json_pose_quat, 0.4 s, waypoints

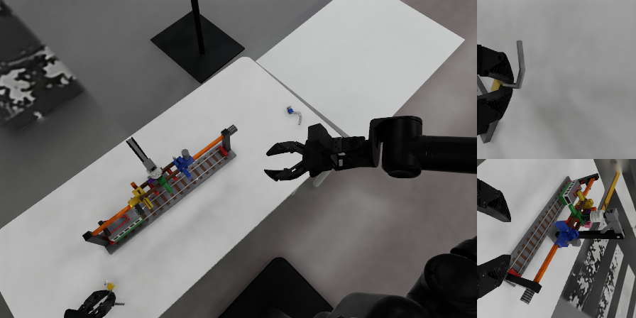R 414 -277 268, 65 50 -57, 61 -80 -1, 46. L 494 321 60, 28 -46 -84, 87 50 2, 6. Camera 242 6 1053, 28 -27 -92, -69 -72 0
{"right": {"position": [0.414, -0.277, 0.268], "rotation": [0.154, -0.839, -0.280, -0.440], "gripper": 0.046}, "left": {"position": [0.494, 0.321, 0.060], "rotation": [0.248, 0.484, 0.828, -0.135], "gripper": 0.006}}

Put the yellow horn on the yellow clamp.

{"left": {"position": [0.517, 0.274, 0.101], "rotation": [0.262, 0.293, 0.901, -0.186], "gripper": 0.000}}
